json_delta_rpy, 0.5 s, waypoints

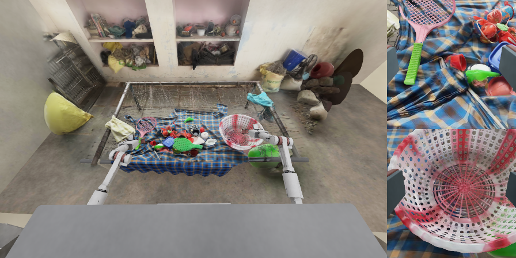R 707 -402 293, 73 0 -68, 0 -100 1, 78. L 650 401 268, 75 2 -66, 3 -100 1, 78. Base. Camera 117 2 1065, 61 0 -79, 0 -100 0

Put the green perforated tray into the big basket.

{"right": {"position": {"x": 0.0, "y": 0.1, "z": 0.2}}, "left": {"position": {"x": 0.2, "y": -0.2, "z": 0.2}, "rotation": {"roll": 0.0, "pitch": -0.1, "yaw": 0.0}}, "base": {"forward": 24.2, "left": -2.7, "turn_left": 0.0}}
